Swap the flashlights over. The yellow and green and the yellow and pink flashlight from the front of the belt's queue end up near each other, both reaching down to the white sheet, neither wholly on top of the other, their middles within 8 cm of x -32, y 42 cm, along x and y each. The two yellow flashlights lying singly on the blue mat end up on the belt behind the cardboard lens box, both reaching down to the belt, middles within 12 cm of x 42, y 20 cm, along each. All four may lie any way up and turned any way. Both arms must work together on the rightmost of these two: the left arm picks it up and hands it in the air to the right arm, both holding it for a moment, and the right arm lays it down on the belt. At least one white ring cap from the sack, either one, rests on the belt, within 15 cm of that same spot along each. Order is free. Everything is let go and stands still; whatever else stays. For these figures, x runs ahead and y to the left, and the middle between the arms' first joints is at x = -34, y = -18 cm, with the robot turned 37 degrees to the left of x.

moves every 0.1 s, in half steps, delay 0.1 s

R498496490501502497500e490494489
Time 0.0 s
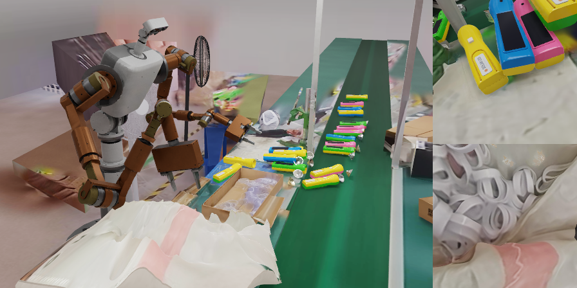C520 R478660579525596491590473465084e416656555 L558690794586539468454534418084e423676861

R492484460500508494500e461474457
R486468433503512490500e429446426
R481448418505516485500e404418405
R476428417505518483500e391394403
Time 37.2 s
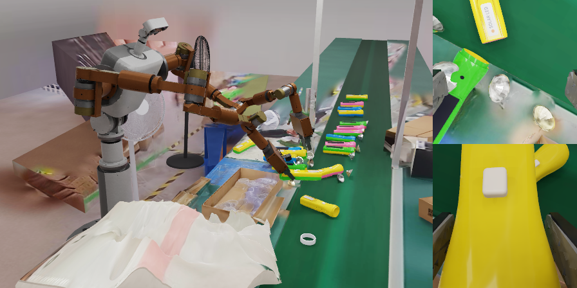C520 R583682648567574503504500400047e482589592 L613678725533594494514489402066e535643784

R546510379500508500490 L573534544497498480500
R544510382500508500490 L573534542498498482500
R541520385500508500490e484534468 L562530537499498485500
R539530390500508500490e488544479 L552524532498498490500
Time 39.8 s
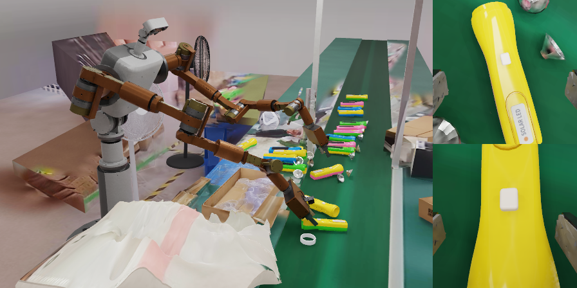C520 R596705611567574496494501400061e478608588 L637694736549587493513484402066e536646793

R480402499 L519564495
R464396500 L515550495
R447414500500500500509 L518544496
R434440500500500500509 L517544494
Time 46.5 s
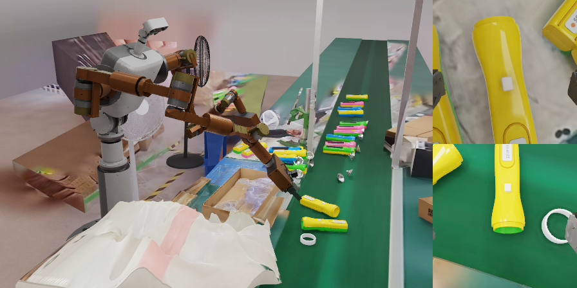C520 R579681612567574496494500400073e472586570 L558687802545587518555488418071e485685833

L502454476
L502476489
L503492497
hold
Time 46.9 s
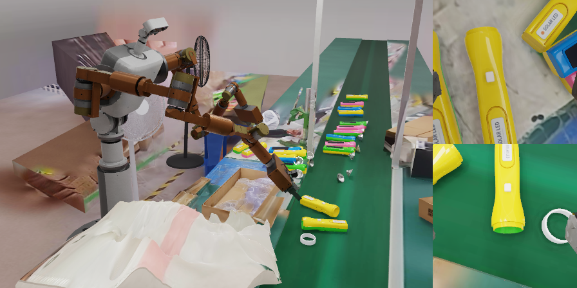C520 R579681612567574496494500400073e472586570 L558681799545587518556488418074e491684826

hold
hold
hold
hold
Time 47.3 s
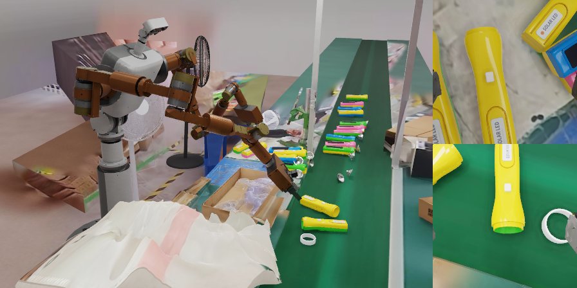C520 R579681612567574496494500400073e472586570 L558681799545587518556488418074e491684826

hold
hold
hold
hold
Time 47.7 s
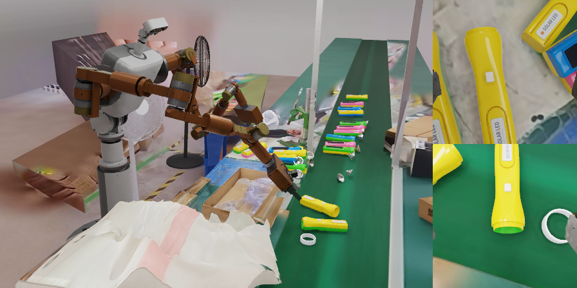C520 R580681612567574496494500400073e472586570 L558681799545587518556488418074e491684826

hold
hold
hold
hold
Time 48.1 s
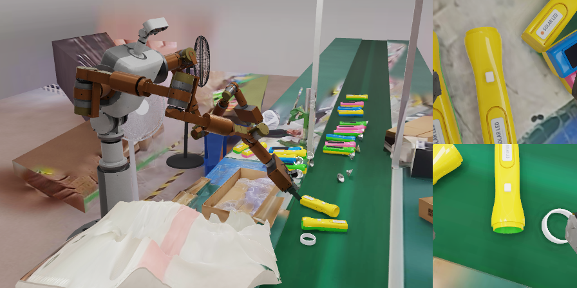C520 R580681612567574496494500400073e472586570 L558681799545587518556488418074e491684826

done
